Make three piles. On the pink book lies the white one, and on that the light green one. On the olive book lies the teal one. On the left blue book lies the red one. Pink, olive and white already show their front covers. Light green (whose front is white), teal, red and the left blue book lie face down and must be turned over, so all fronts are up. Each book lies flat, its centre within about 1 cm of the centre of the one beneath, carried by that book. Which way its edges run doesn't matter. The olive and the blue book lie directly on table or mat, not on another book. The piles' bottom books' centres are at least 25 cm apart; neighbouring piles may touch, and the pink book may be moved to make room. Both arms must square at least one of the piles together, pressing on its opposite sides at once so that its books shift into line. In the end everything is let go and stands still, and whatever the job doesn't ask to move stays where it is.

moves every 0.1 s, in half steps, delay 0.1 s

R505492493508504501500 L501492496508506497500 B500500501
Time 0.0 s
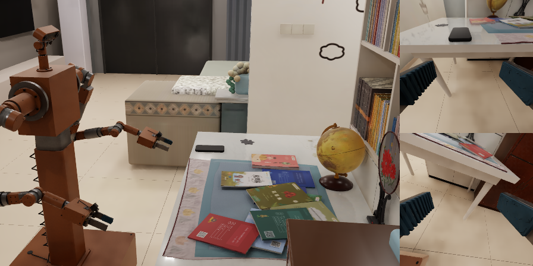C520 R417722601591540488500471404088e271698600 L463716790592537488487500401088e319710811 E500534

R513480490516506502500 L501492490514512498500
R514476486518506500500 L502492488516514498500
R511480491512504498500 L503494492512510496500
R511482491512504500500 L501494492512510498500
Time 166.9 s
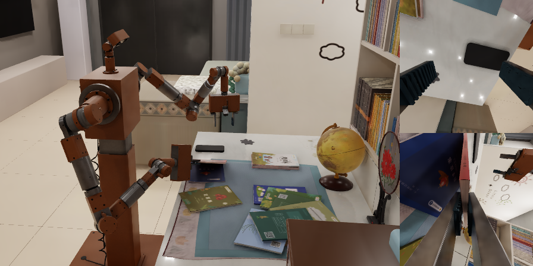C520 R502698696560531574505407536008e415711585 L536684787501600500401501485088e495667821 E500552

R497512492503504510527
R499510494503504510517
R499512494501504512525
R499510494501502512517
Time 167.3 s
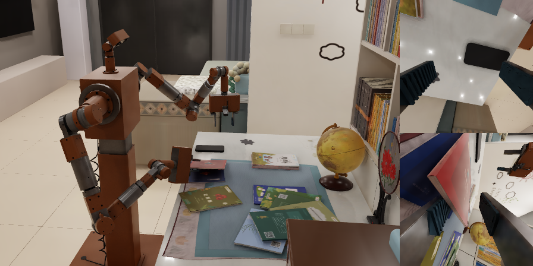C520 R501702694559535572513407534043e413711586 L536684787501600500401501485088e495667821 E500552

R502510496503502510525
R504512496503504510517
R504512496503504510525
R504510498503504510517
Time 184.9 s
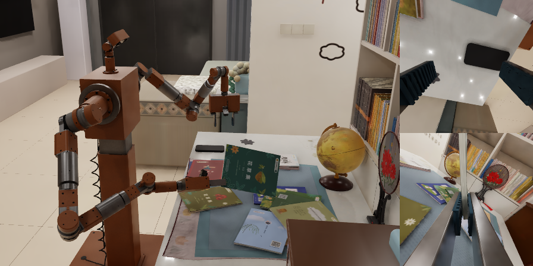C520 R527683614596505526524441423006e401686539 L536684787501600500401501485088e496667821 E500552

R500496502404494473495
R500498500404496473495
R502496498404496471495
R500502500448498486495
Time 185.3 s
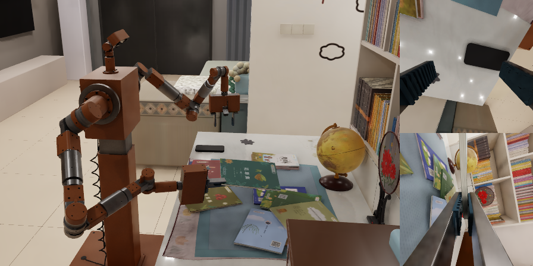C520 R527682614596505526508401488006e407679533 L536684787501600500401501485088e496667821 E500552

R500500500492500499495
hold
hold
hold
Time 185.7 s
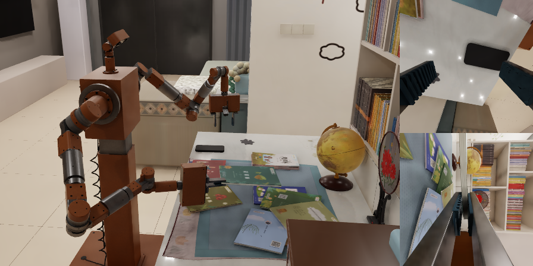C520 R528682614596505527505400501006e409676531 L536684787501600500401501485088e496667821 E500552

hold
R498502500e498500498
R491510505501496506495e495494494
R479518512497492512495e494484487
R472522515496488515495e494476483
R462526518496486517495e490472479
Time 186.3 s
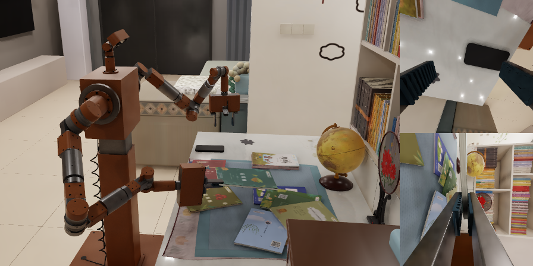C520 R524685617594511531511401502006e408674529 L536684787501600500401501485088e496667821 E500552

R454526519496486519495e489468477
R448522522496482519495e487466477
R444518521496482519495e483466478
R444516519498484516495e486468480
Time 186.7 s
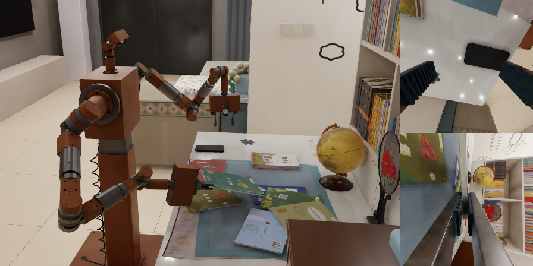C520 R514690622587525542525403507006e406667525 L536684787501600500401501485088e496667821 E500552

R448510518500486514495e486470483
R457504513499488512495e488476485
R467502510499492510495e489482489
R480502504501496506495e493490495
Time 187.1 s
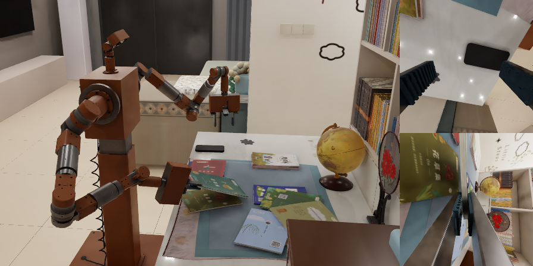C520 R503692625579535551534407511006e403662521 L536684787501600500401501485088e496667821 E500552

R492500503e496494496
hold
hold
hold
